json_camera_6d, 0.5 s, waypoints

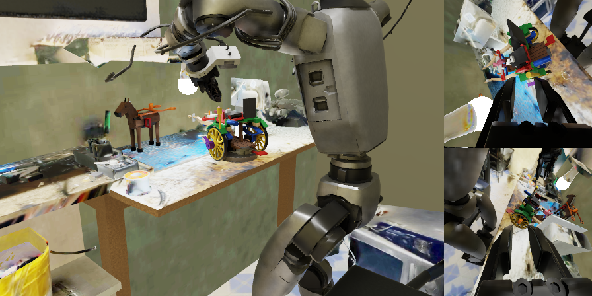R 216 -210 1023, -55 63 -55, -83 -44 34, 20. L -13 -127 858, 36 54 76, 23 74 -63, 26. Camera 302, 0 -96 -29
{"right": {"position": [0.216, -0.210, 1.023], "rotation": [0.028, -0.641, -0.767, -0.833, -0.439, 0.337], "gripper": 0.020}, "left": {"position": [-0.013, -0.127, 0.858], "rotation": [0.904, -0.401, -0.146, 0.227, 0.742, -0.630], "gripper": 0.026}}

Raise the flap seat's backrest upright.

{"right": {"position": [0.189, -0.226, 1.037], "rotation": [0.068, -0.561, -0.825, -0.849, -0.467, 0.247], "gripper": 0.021}, "left": {"position": [-0.011, -0.119, 0.856], "rotation": [0.907, -0.360, -0.220, 0.182, 0.805, -0.565], "gripper": 0.026}}
